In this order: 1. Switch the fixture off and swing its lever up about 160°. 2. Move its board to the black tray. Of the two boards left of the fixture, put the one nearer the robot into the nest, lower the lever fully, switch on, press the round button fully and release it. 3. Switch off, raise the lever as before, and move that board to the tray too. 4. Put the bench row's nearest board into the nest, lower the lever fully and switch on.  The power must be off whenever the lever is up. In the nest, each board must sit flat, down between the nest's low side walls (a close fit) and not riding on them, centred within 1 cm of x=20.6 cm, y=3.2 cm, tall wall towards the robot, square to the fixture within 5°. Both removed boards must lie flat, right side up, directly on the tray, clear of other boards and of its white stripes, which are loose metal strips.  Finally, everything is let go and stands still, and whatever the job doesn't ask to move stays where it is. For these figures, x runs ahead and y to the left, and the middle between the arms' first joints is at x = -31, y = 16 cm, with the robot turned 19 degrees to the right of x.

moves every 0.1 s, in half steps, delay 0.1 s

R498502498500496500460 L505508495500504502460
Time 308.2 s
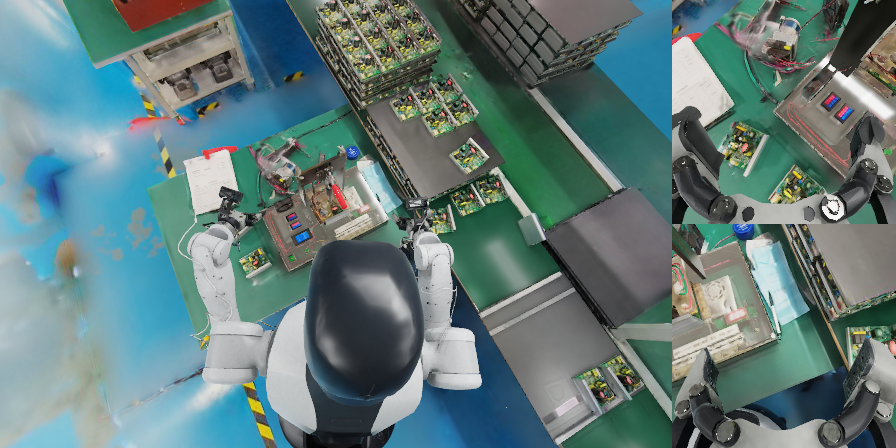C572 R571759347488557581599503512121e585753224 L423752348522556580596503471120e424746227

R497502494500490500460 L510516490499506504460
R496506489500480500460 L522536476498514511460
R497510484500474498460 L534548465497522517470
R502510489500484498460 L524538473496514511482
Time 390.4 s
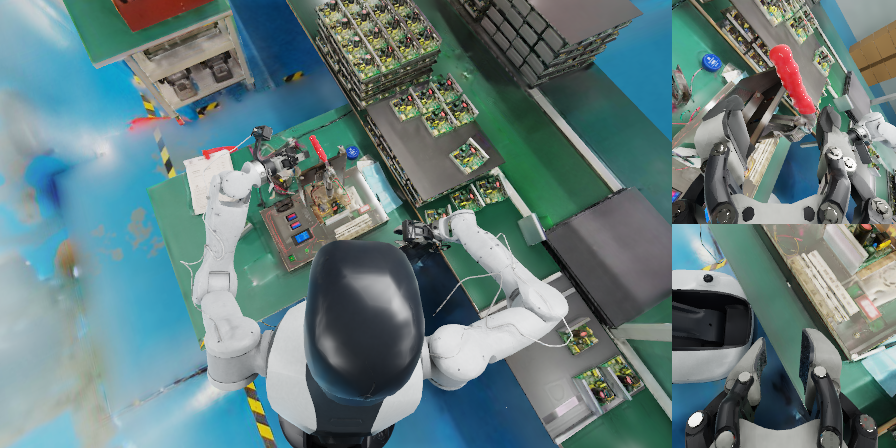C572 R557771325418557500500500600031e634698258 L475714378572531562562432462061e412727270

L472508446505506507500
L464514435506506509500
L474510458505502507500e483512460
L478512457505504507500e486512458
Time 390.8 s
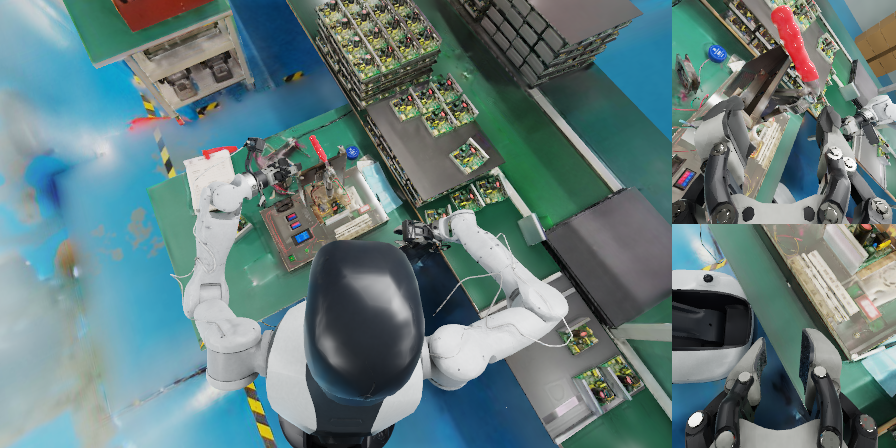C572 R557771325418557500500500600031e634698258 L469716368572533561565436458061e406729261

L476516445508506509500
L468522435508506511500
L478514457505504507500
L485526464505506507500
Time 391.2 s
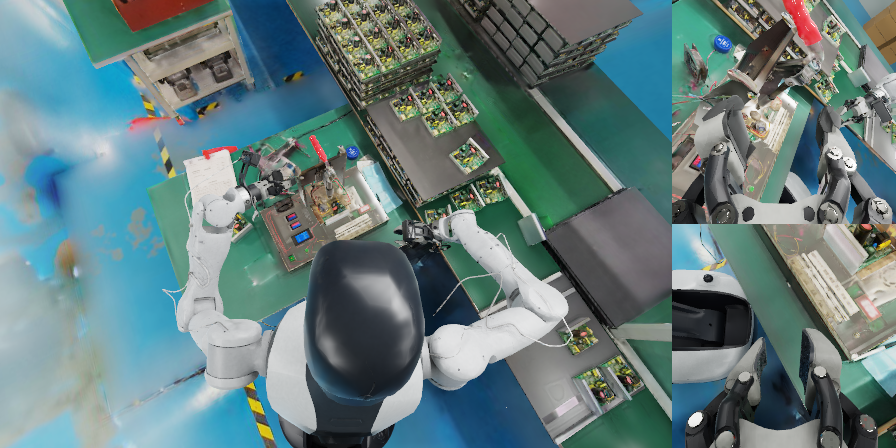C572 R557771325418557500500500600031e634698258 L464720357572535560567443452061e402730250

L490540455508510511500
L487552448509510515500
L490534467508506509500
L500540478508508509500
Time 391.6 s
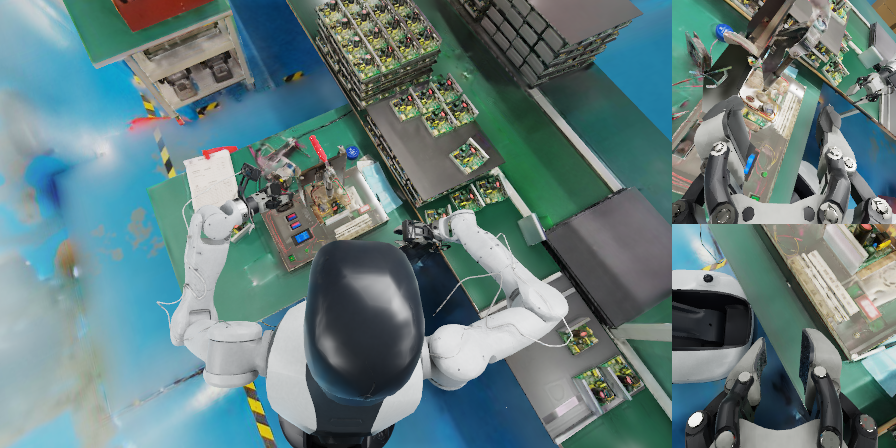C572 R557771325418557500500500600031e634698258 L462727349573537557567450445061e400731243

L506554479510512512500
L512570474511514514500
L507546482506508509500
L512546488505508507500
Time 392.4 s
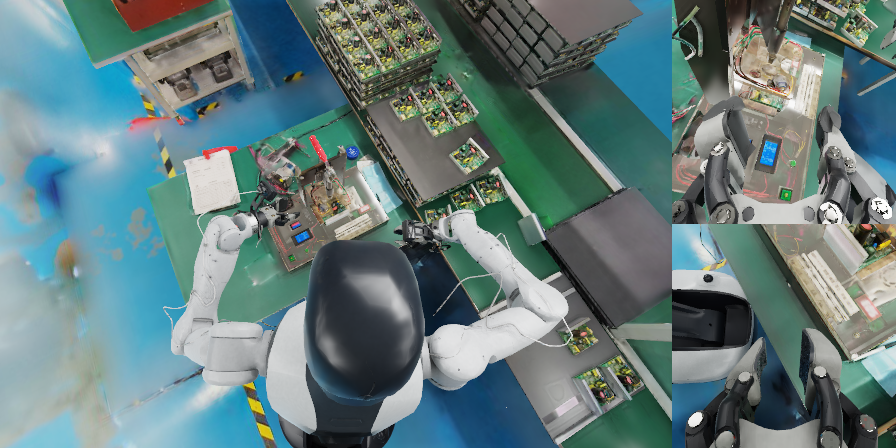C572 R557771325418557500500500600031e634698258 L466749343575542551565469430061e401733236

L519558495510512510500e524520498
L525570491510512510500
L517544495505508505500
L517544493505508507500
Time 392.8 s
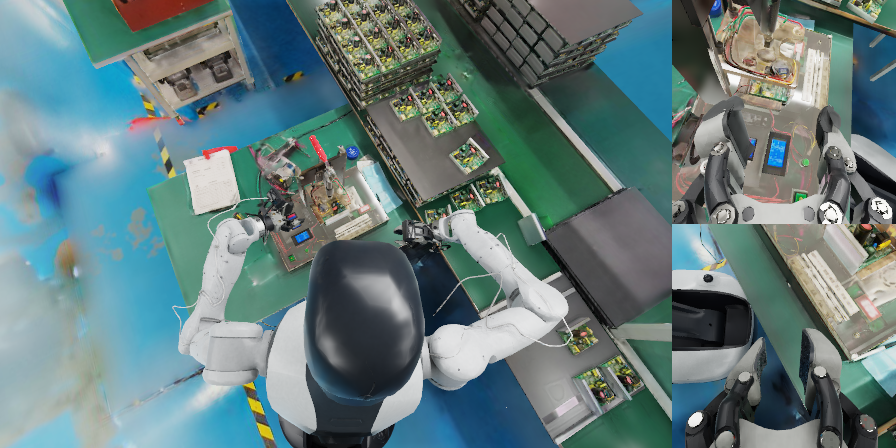C572 R557771325418557500500500600031e634698258 L469761342575545548562478424061e405736235

L517556495510512510500
L525568491510514510500
L515544495505508507500
L520540496505508505500e497498509
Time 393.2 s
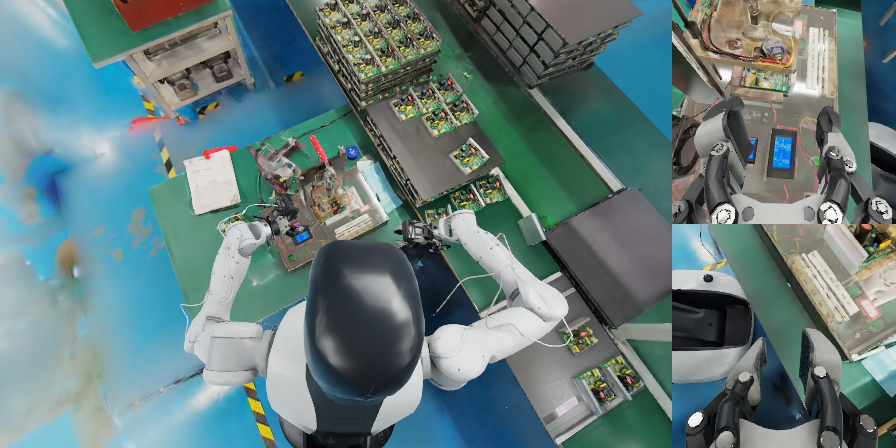C572 R557771325418557500500500600031e634698258 L472773340575548545557487419061e408738236

L522552500510510508500e499498514
L525568493508512513500
L518542497505508507500
L523530504505506503500
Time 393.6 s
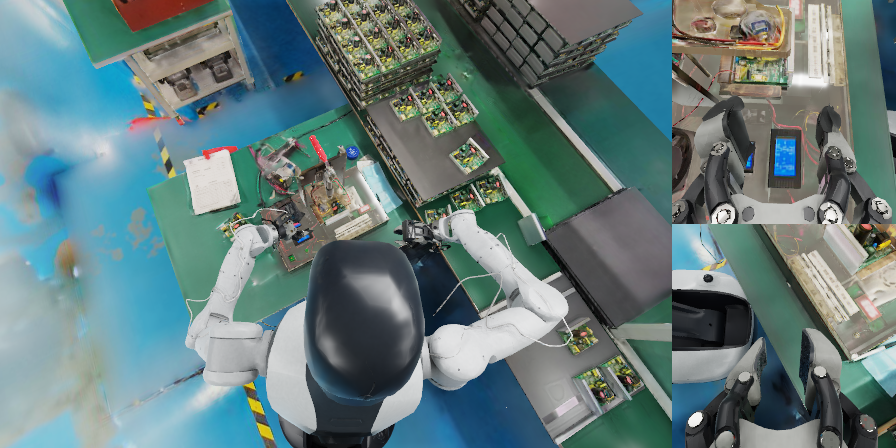C572 R557771325418557500500500600031e634698258 L476784339575551543552495415061e409739238

L524528510505504503500e498496525
L528528507e494494525
L518524507503504504500
L516518507
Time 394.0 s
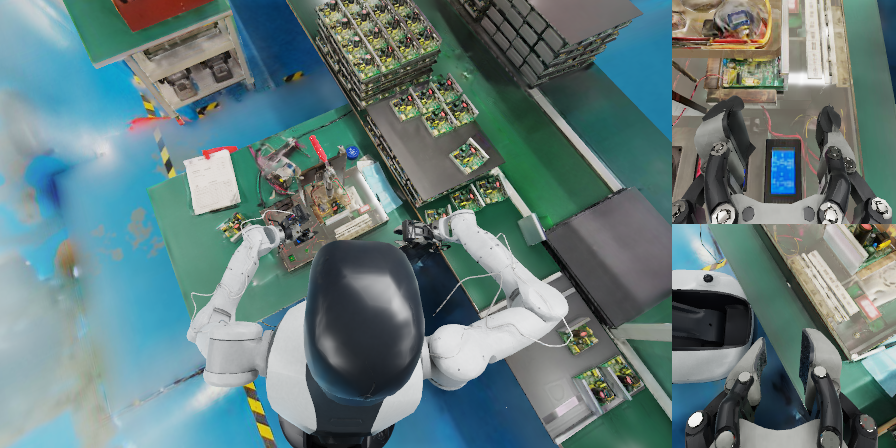C572 R557771325418557500500500600031e634698258 L481791341575552542549499413061e410739241

L516512507502502502500
L509504504
L507500507e490492514
L510502508e491492516
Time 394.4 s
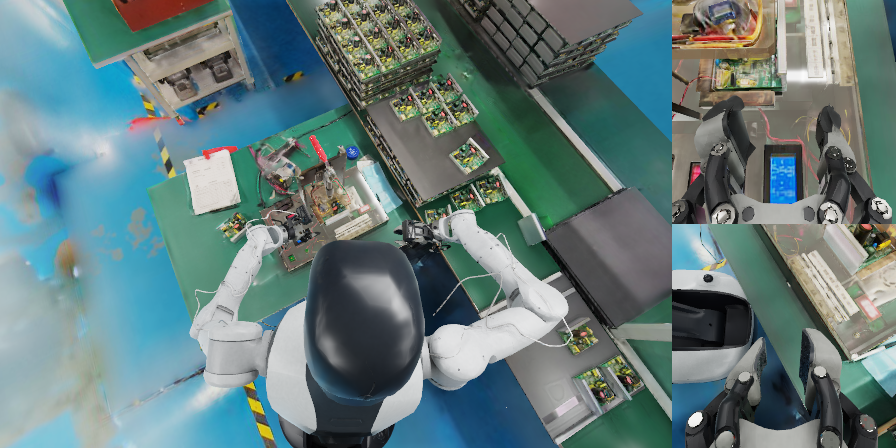C572 R557771325418557500500500600031e634698258 L483793341575552541549500413061e411739243

L510504508
L510504508
L512502508
L507500507
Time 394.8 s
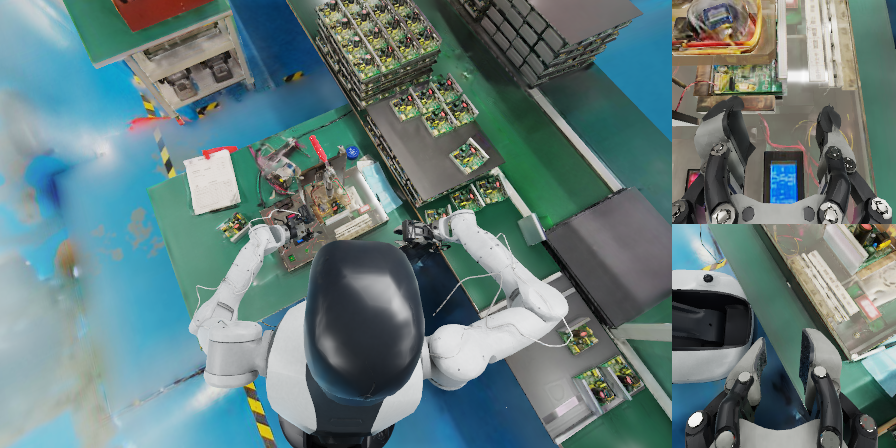C572 R557771325418557500500500600031e634698258 L484794342574552541549500413061e411739245

L503496504
L501496504
L501496504
L501494504
L503494504
L502494502
L502494502
L503494504
L501496504
L500496502
L500496502
L500496502
L507498507
L514500510
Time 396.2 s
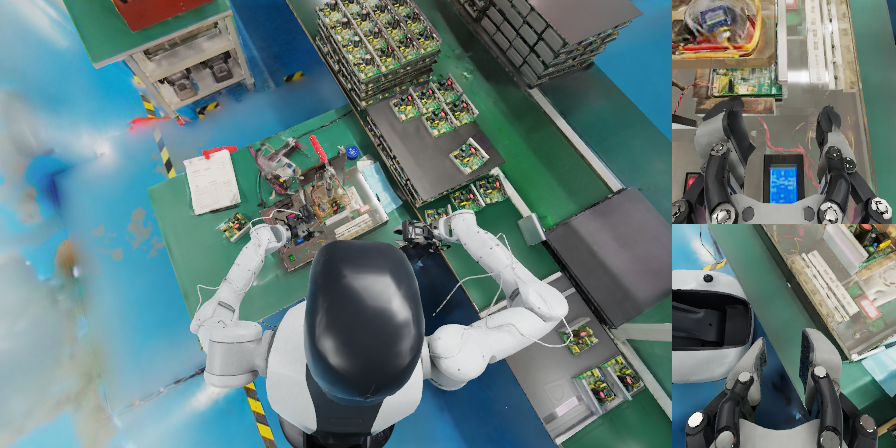C572 R557771325418557500500500600031e634698258 L485794343574552541549500413061e412739246

L531508517
L540512521
L536506518
L526504518
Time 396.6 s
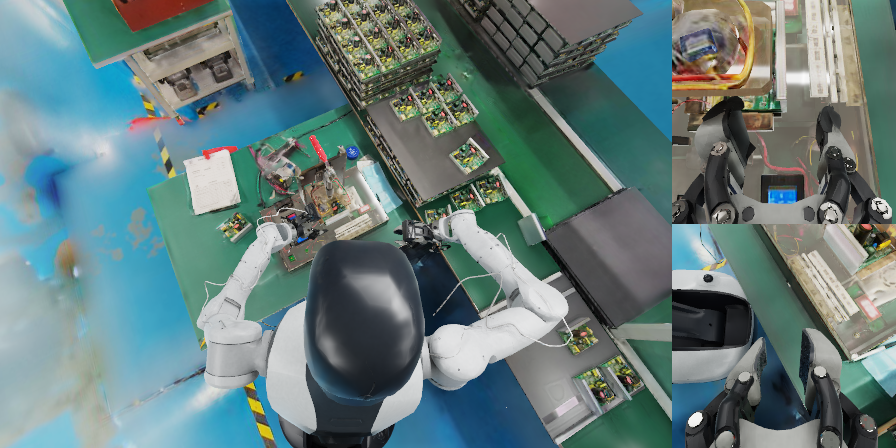C572 R557771325418557500500500600031e634698258 L491796345575552541549500413061e416740249

L521506517
L523506514
L518504511
L516502509
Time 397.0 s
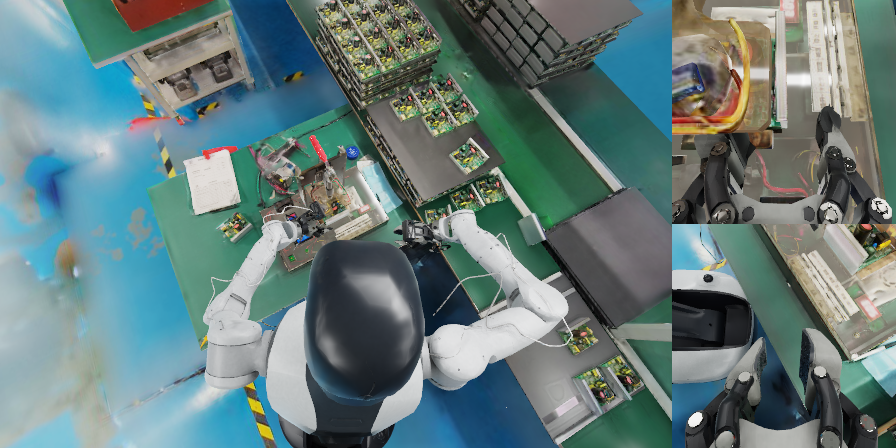C572 R557771325418557500500500600031e634698258 L495798348575552541549500413061e419741252

L512500510
L512500510
L512500510
L514502508
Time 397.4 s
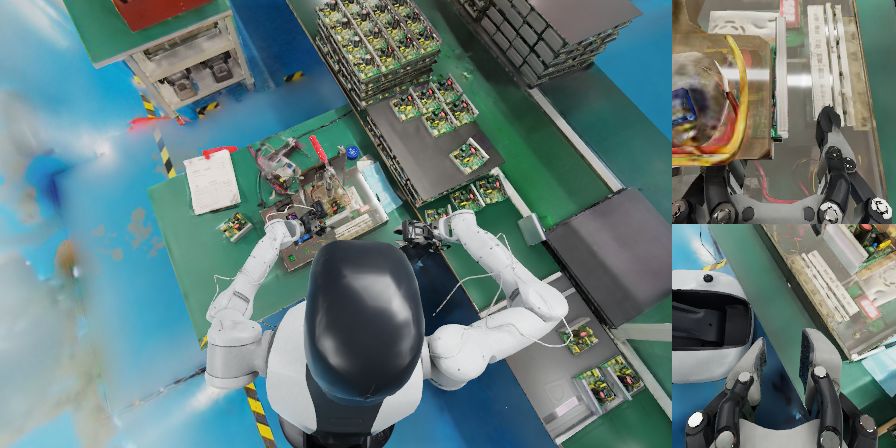C572 R557771325418557500500500600031e634698258 L497799349575552541549500413061e421742253

L509500506
L505498503
L500496502
L500496502
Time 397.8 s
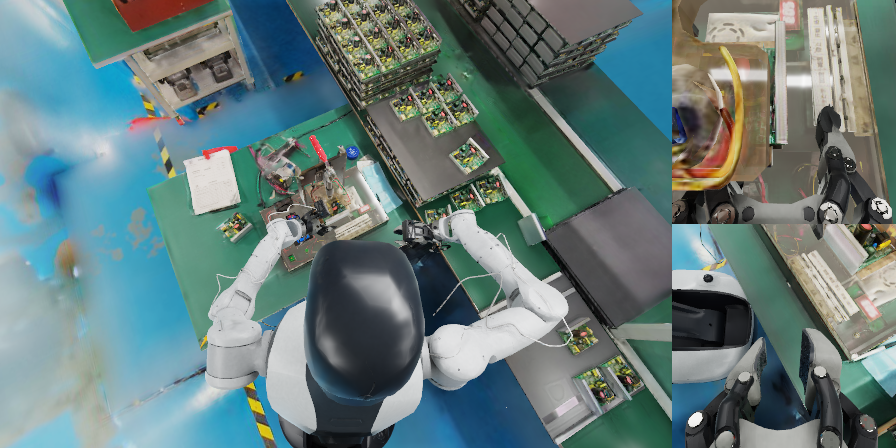C572 R557771325418557500500500600031e634698258 L498799350575552541549500413061e422742254

L500496502
L500496502
L500496502
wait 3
L500500502502498500460
L500500502502498500460
L500502498500500500460
L500502498500500500470
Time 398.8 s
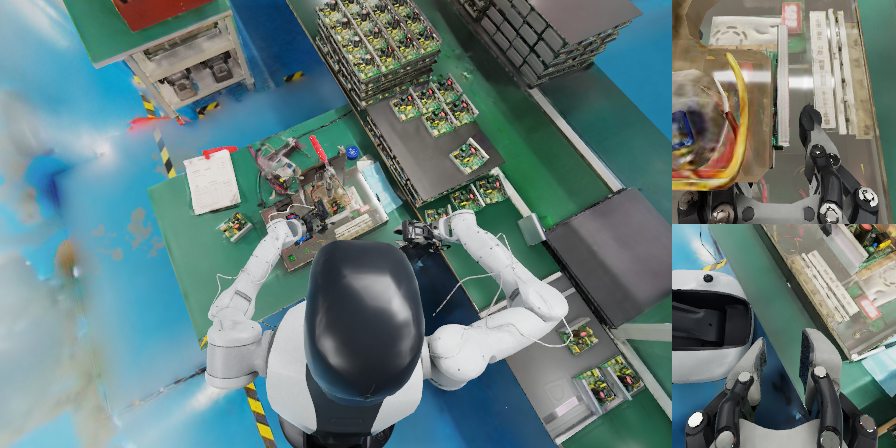C572 R557771325418557500500500600031e634698258 L498799350574551543549501413018e422742254

L500500498500500500482
L498500500500500500493
L498502500500500500493
L498502500500500500493
L507496495
L514492489
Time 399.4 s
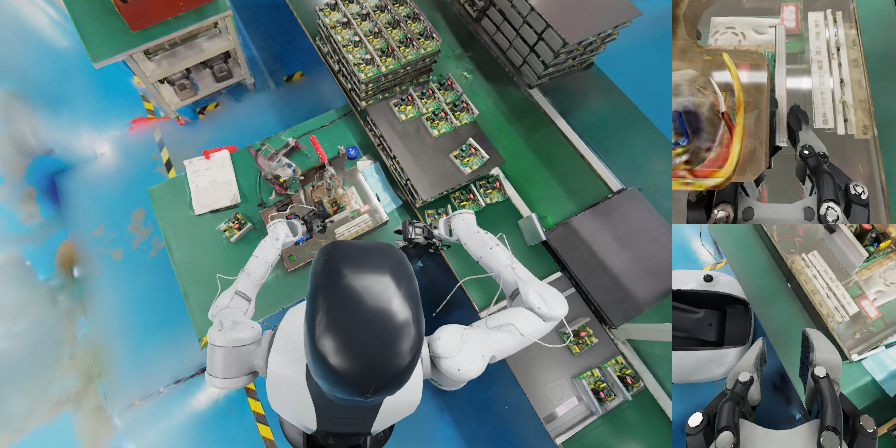C572 R557771325418557500500500600031e634698258 L499799350574551543549501413008e422742253

L528484464
L537478447
Re498488511 L531482456
Re498484513 L526482455500510498493
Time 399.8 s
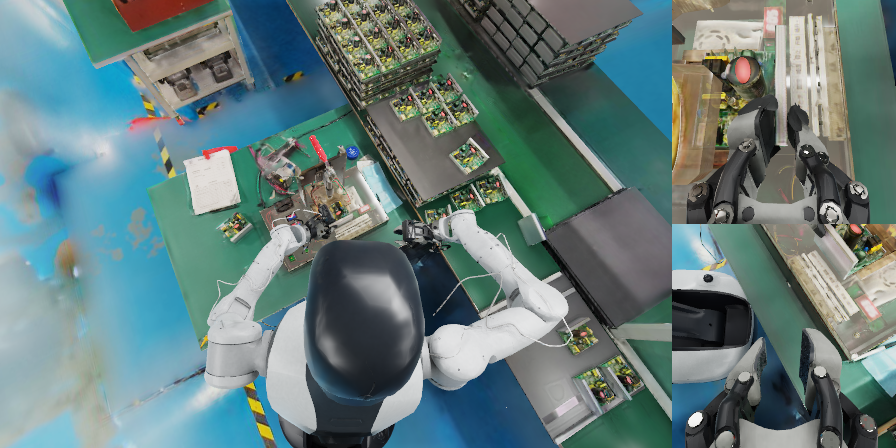C572 R557771325418557500500500600031e634698258 L503797343574552542549501413008e422743249

L527480444500516500493
L524482455500514498493
L512488474500520498493
L499490484502530500493
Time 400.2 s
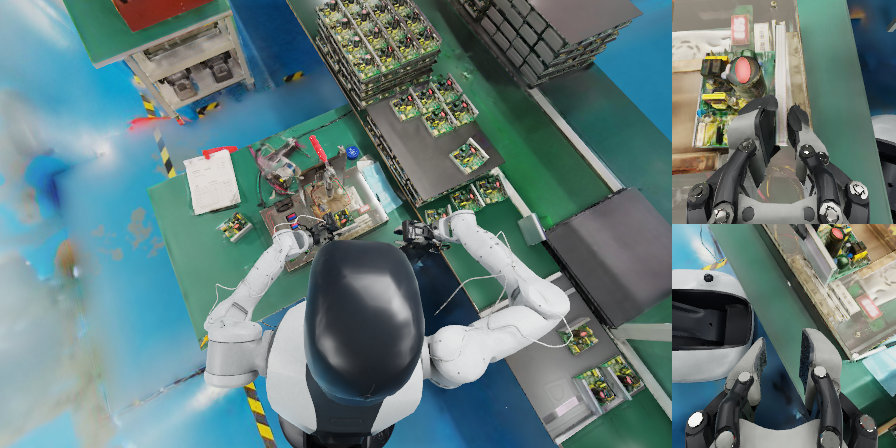C572 R557771325418558500500500600031e633696259 L507794334578552535541500409008e419743246

L494488491502534500493
Re498486511 L494488491500534500493
R487504504500498500500e494486521 L495490493500530500493
R477510508501496496500 L495490495502526500493e476464557
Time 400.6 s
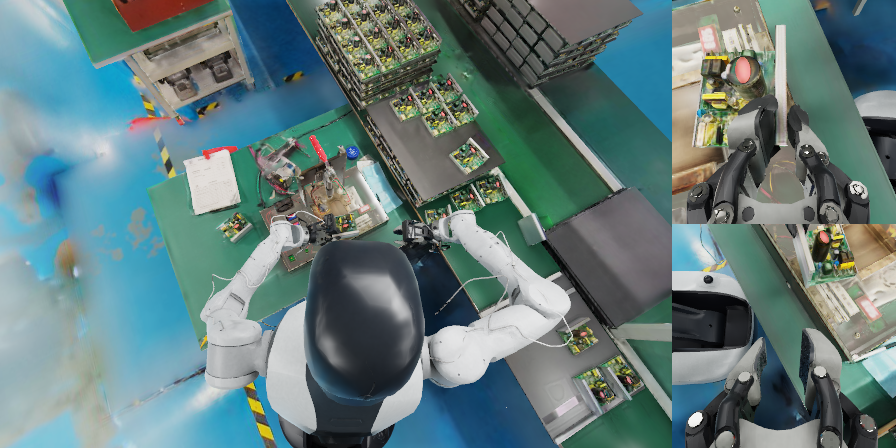C572 R557771325418557500500500600031e633695260 L506793330584552515518500402008e417739253

R453516512501496494500 L498494498502518500493e472464550
R440522515499496494500 L496498501502512502493
R439520513499496494500 L500496500500506500493
R441524513501496494500 L502496500
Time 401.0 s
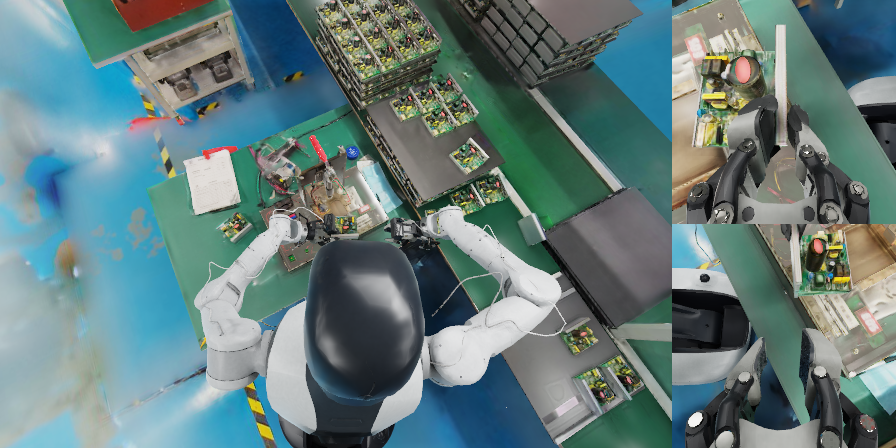C572 R546774329420560498498500600031e628696268 L505792329585552506506501400008e413734261

R437528511501496492500 L502496502e482476524
R431530512499494492500e455504555 L502496502e478470526
R454520506499496496500e469496540
R461524507499498496500
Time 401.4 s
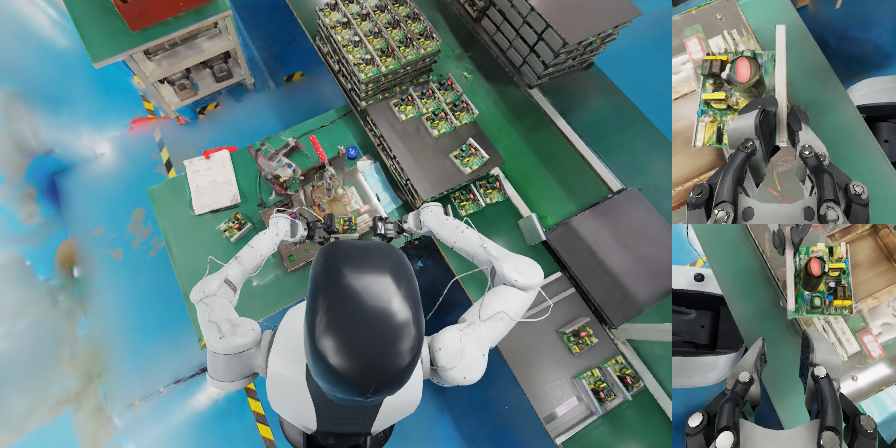C572 R535779331423563496495500600031e622697276 L505792329585553505506500400008e411731264

R457530508499498496500 L504494501
R450530503 L502494502e489480518
R461532499 L502496502e487476521
R471530497
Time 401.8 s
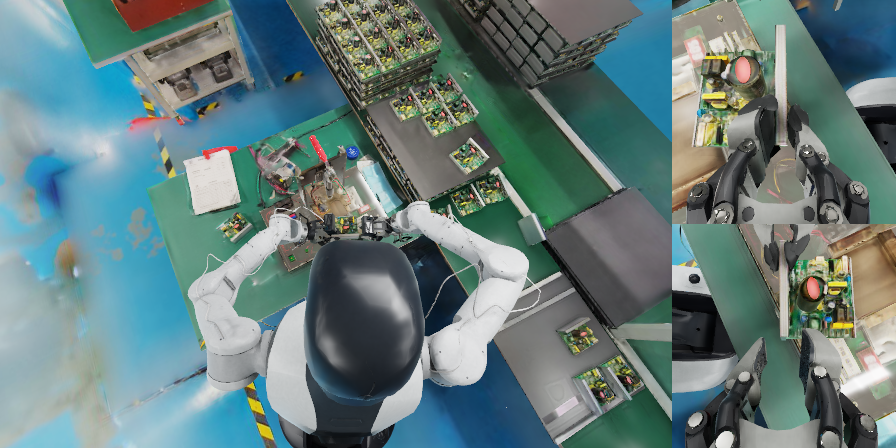C572 R526783332424565496494500600031e616699282 L506792329585552506506500400008e410729265

R477526494
R481520495
R485516497 L502496502e494486513
R489514498 Le493482516
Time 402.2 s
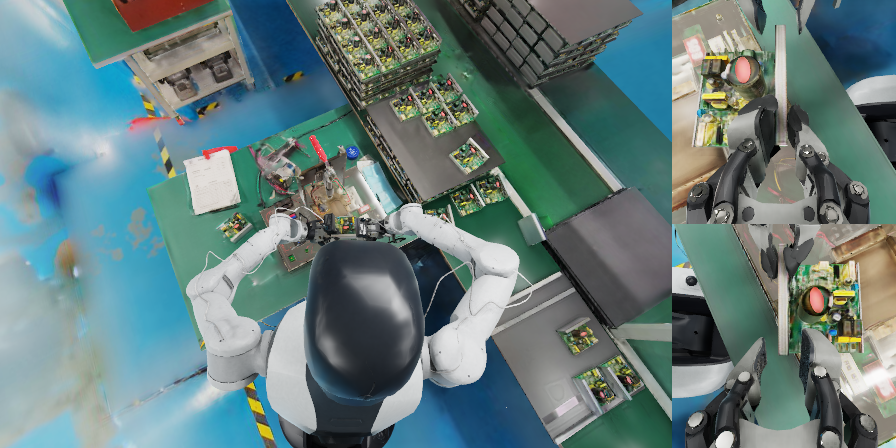C572 R521788332424565495494500600031e612702284 L506792329585552505506500400008e409727267

R489514498
R489512498
R489512498
R491512497e489498508
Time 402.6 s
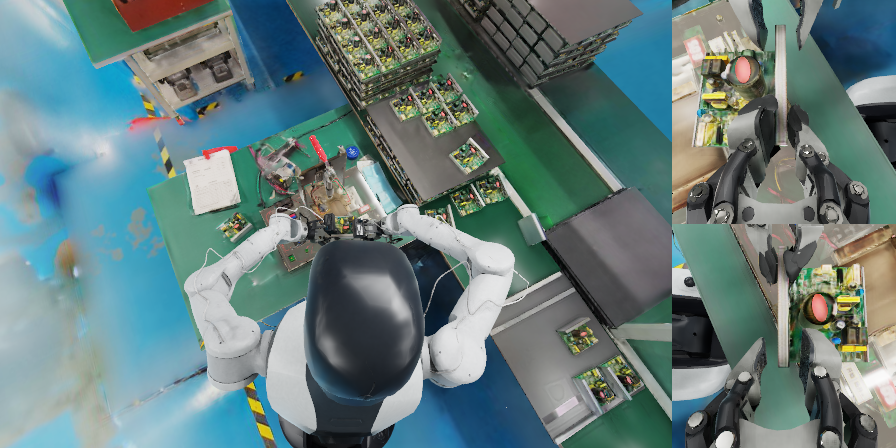C572 R519790332424565495494500600031e611703285 L506792329585552505506500400008e408726269

R495508497e493496507 Le496488509
R500504498 Le496488509
hold
hold
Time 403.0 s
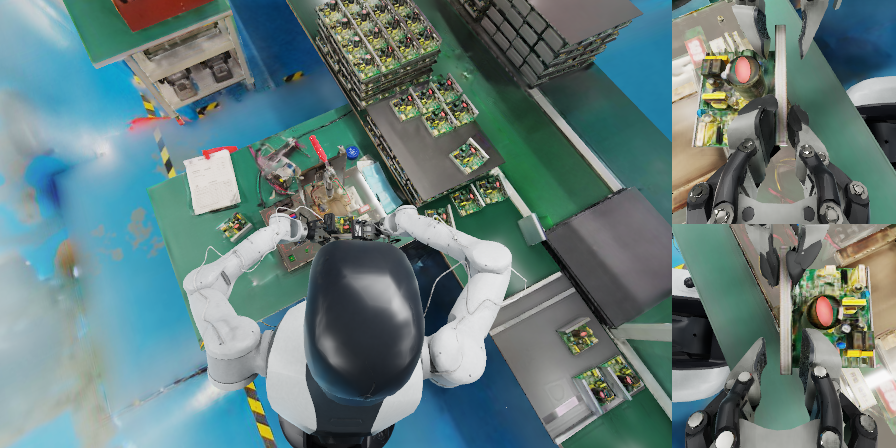C572 R518791331424565495494500600031e609703286 L506792330585552505506500400008e408724270

hold
hold
R500500502500500498468
R500500500500500498468
R500500500500500500480
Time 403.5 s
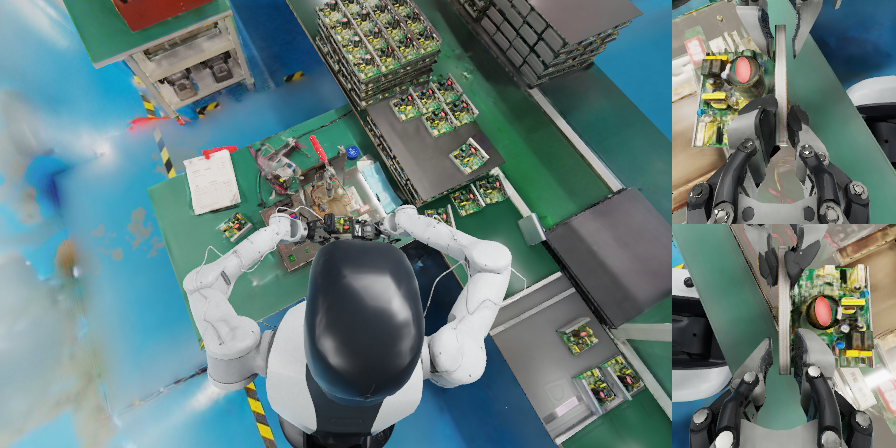C572 R518791332424565495494500600014e609703286 L506792329585552505506500400008e408724270

R502500500500500500493
R502500500500500500493
R500500498500500500493
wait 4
L500500498500500500540
L498500498500500500540
L486496499500500502540
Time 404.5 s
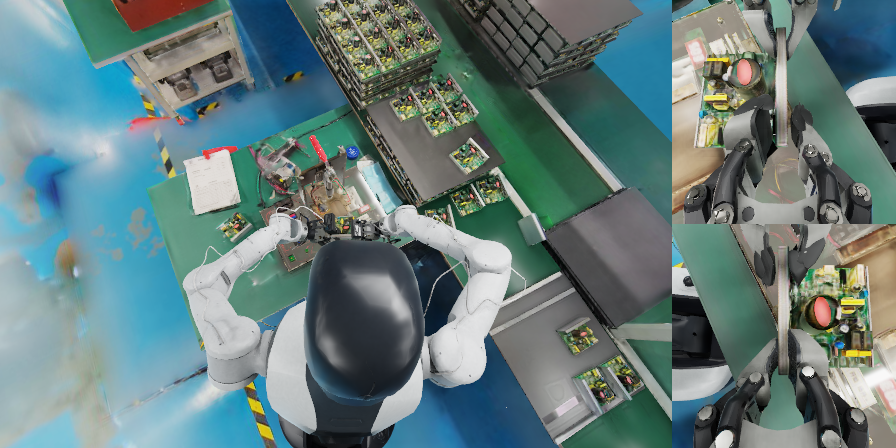C572 R518791331425566495494500600008e609703286 L506791329586551505506501400034e407724270

L473492499500500502525
R510496500500504500493 L455480496500498502512
R518494501500506500493 L440470494500494502505e448460483
R521494502500508500493 L440474493498494502500e450460483
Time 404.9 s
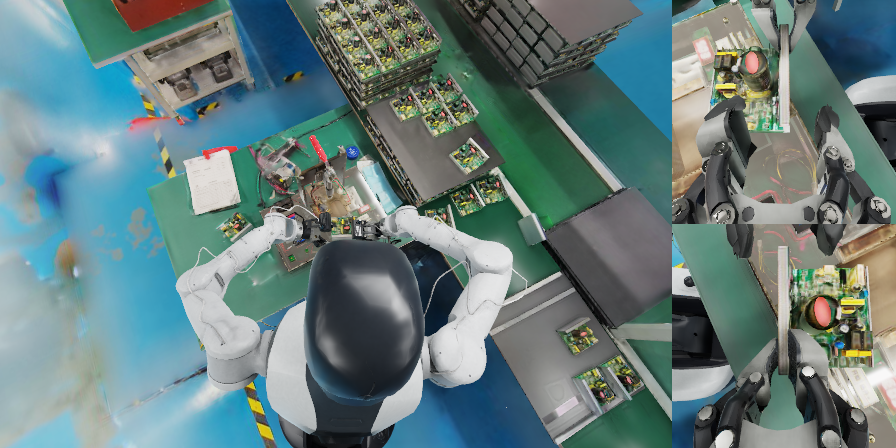C572 R519791331425566496495501600008e611702285 L500787329586551507507501400058e403721268

R539486501502516500493 L450488484498486502500
R560480495500524500493 L460494479500474502500
R558482496500520500493 L467502475498476502500
R556482496500520500493 L475504474498480500500
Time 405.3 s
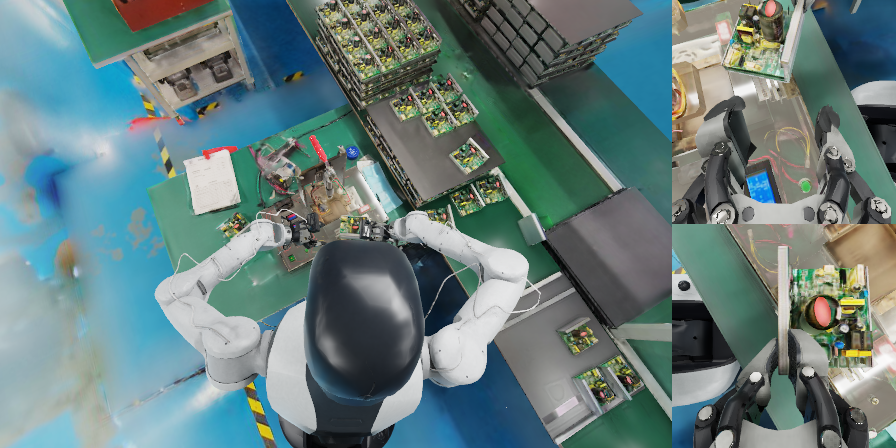C572 R528789331425566505507500600008e619700279 L491783328584552518520501402059e394715261

R562478497500524500493 L476504478498476500500
R573478497500526500493 L473506474498474502500
R570478496500526500493 L475506474498476502500
R570478494500526500493 L475506474498476500500
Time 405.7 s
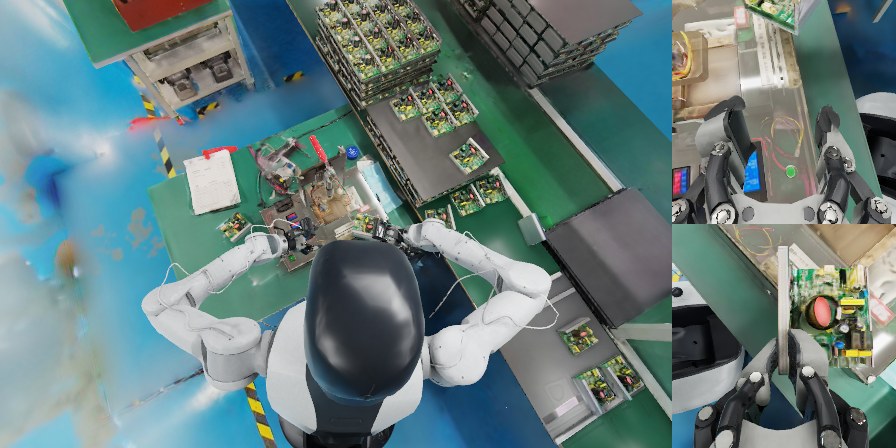C572 R541785330427566517523501597008e628696268 L487783325579551533537502407059e388712254

R568478494500526498493 L475506476498474500500
R570478496502528498493 L475506474496474501500
R570478494502528500493e531492425 L475504474496474501500
R570482492500526500493 L475504476498476500500
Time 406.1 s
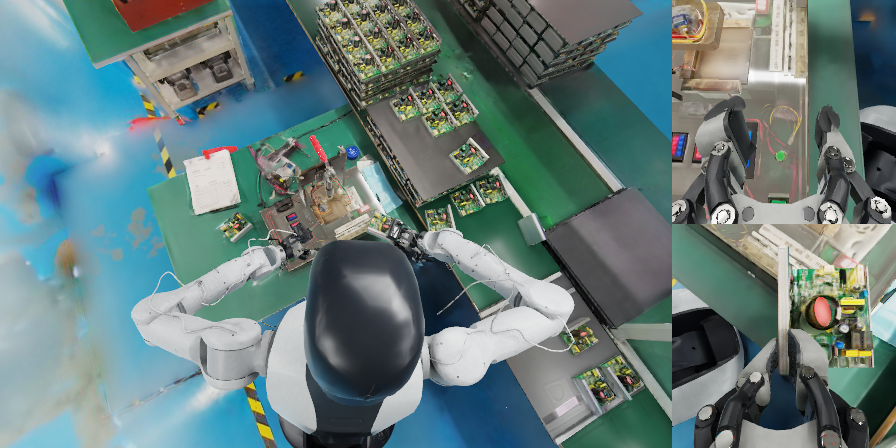C572 R555781329432567531541500591008e635693256 L482782321572551547554501416059e385709247

R569484488500526500493 L475504474498476500500
R569484488500528500493 L473506474498474500500
R567484488500526500493 L477506474498476500500
R566486484500526500493 L477506474496476501500
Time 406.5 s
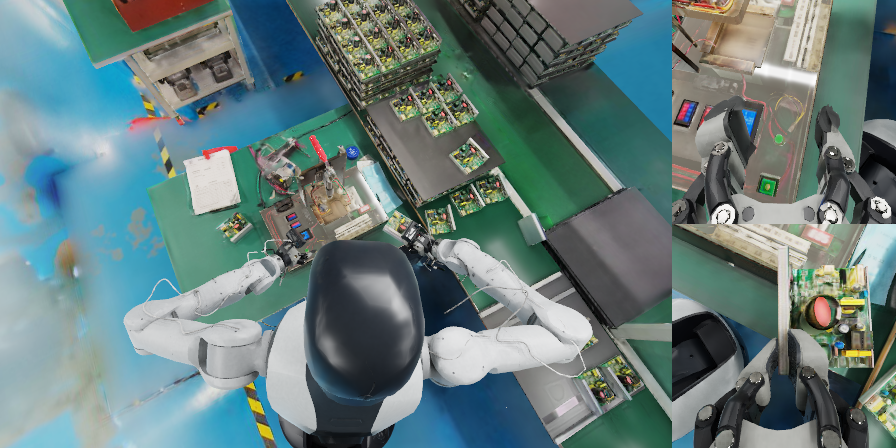C572 R571778326440567544560500580008e640690240 L476782318561550562571501429059e382706242

R570486483500528500493 L475506472496474501500
R566490482500526500493 L477506474498476500500
R566492480500526500493 L479506473498476500500e499506474
R567492478500528500493 L477506476496476501500
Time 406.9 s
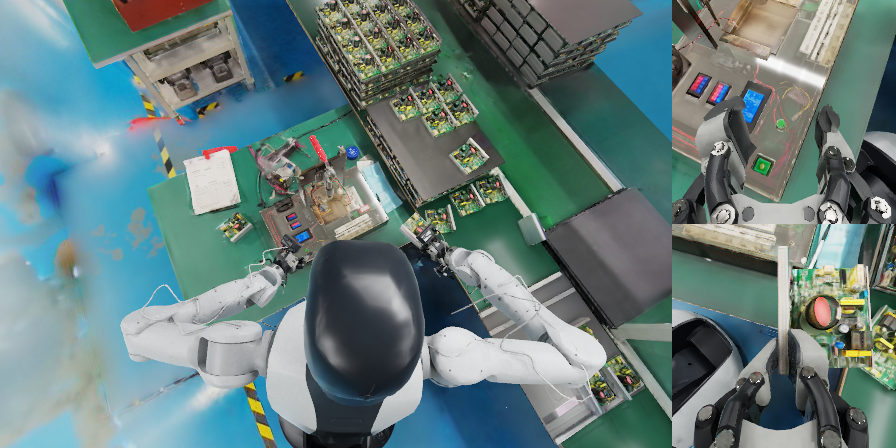C572 R583775323448567554572500569008e641688229 L472781315550550571581501442059e381706239

R563492479500526500493 L482506477496480501500
R562494475500526500493 L489504484498486500500
R566496472500528500493 L494504487498490500500
R562498473498526500493 L496506489498494498500
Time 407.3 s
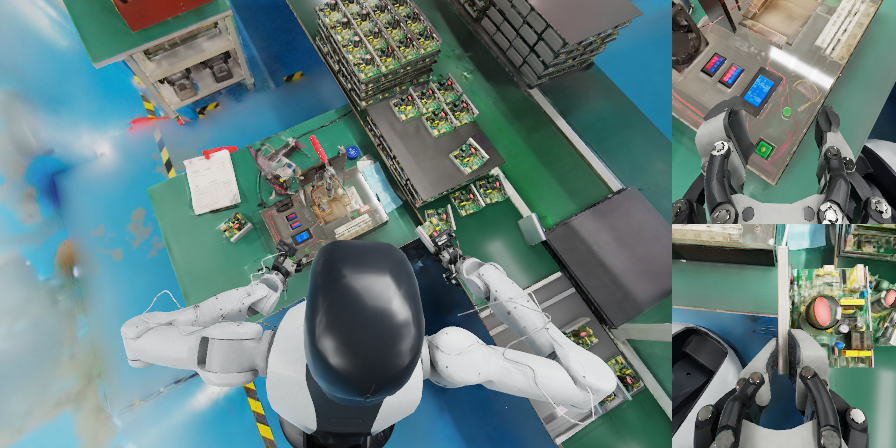C572 R596774319460567563584499555008e640685218 L468781312540551576588501453059e382707236

R560498471498526500493e491474463 L499506492
R563498468500528500493e489472463 L499506494
R561502467500524498493 L497506496
R561502467500526500493 L497506496
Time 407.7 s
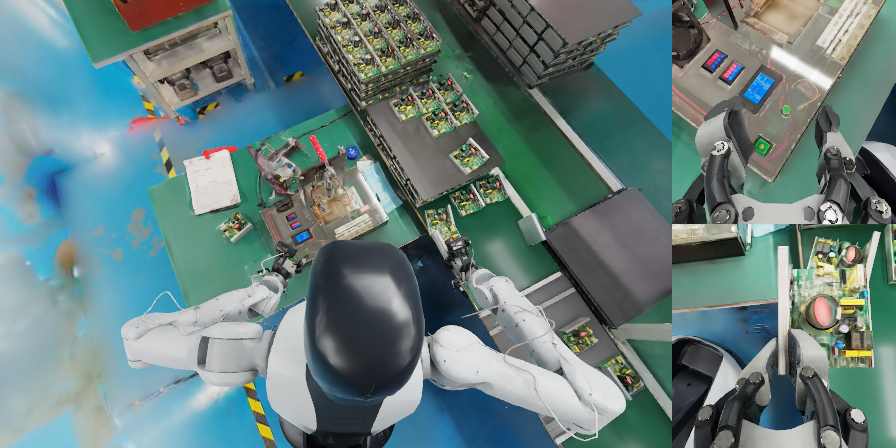C572 R609773313472567569593500538008e638680209 L468781312539551577589500455059e382707235

R563500466500528500493 L497506496
R561502467498526500493 L499506496
R561502467500526500493 L499506496
R565500464500528500493 L499504496
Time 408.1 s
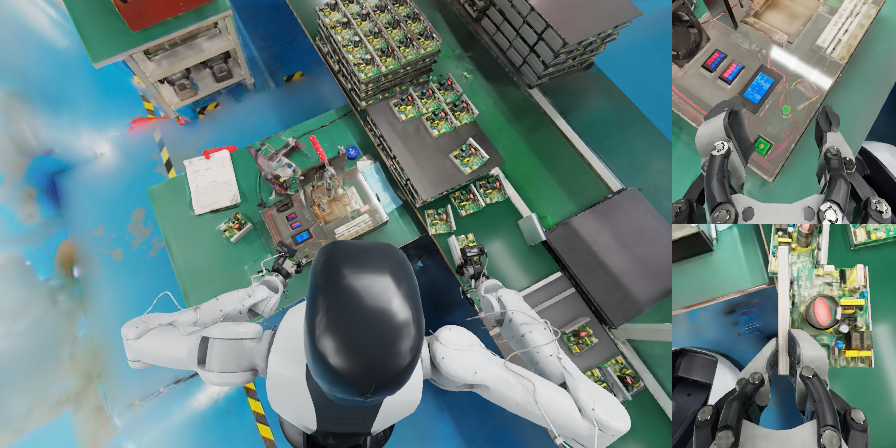C572 R621773307485567573598500520008e635677202 L468781312539551577589500455059e382707235

R560502463500526500493 L499504496
R558502463500526500493 L498504498
R562502458500526500493 L498504498
R560502461500526498493 L500504498
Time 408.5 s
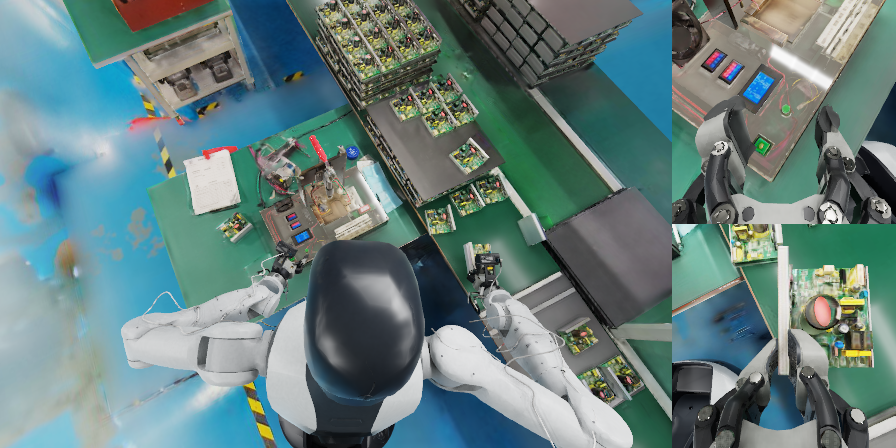C572 R633774299498567575600501502008e632675196 L468781311539551577589500455059e382707235

R560502459500526498493e487482482 L500504498
R559500455500528500493e487482482 L498504498
R558502451498526498493 L500504498
R558504449500526498493 L500504498
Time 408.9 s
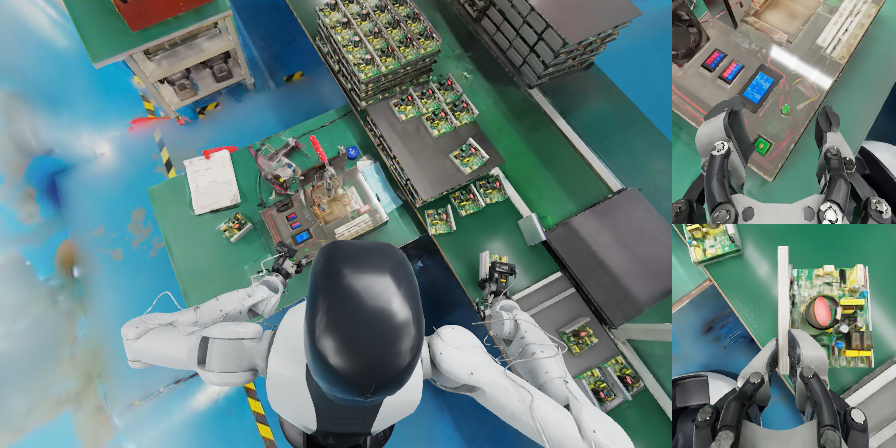C572 R644774291512567574599500483008e629672192 L468781311539551577589500455059e382707235

R556504447500526500493 L498504498
R558504447500528500493 L498504498
R556502447500526498493 L500504498
R553502444500526498493 L500504498
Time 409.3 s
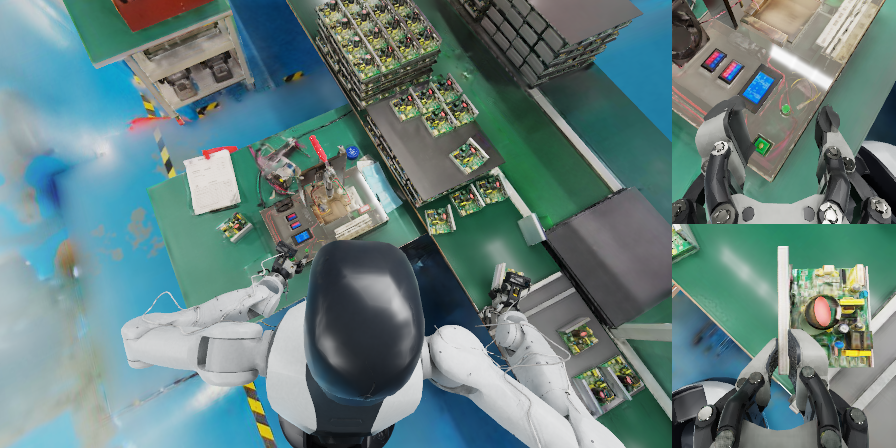C572 R655774281526567570594500465008e626671187 L468781311539551577589500455059e382707235

R554502439502528498493 L498504498
R552502440502526498493 L498504498
R550504438500526500493 L498504498
R548502437500526500493 L500504498
